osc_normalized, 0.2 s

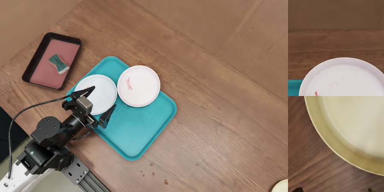R 353 -403 95, 39 14 -91, -57 -74 -36, 42. L 243 249 181, 99 0 -10, -1 -100 -4, 94. Camera 167 7 761, 27 23 -93, 65 -76 0

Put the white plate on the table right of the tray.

[0.003, 0.152, 0.002, 0.003, 0.016, 0.052, 0.11, 0.000, 0.000, 0.000, 0.000, 0.000, 0.000, -1.00]
